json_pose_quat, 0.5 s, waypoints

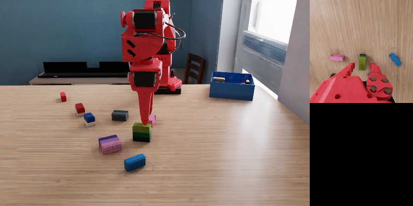R 256 -36 55, -4 1 -100, 99 -15 -4, 30. Camera 653 -26 238, -92 1 -38, 1 100 0
{"arm": {"position": [0.256, -0.036, 0.055], "rotation": [0.014, -0.757, -0.653, 0.011], "gripper": 0.030}}

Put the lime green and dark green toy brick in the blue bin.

{"arm": {"position": [0.257, -0.044, 0.050], "rotation": [0.012, -0.774, -0.633, 0.008]}}
